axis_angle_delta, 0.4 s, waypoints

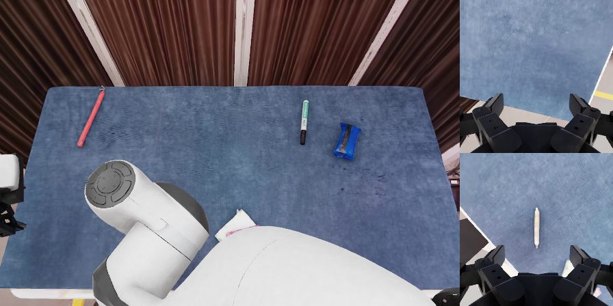R 317 153 143, 0 -1 -100, 81 -59 0, 85. L 362 462 162, 0 1 -100, -97 -26 0, 85. Camera 181 -1 884, 40 0 -91, 1 -100 1

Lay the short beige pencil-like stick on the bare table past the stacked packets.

done
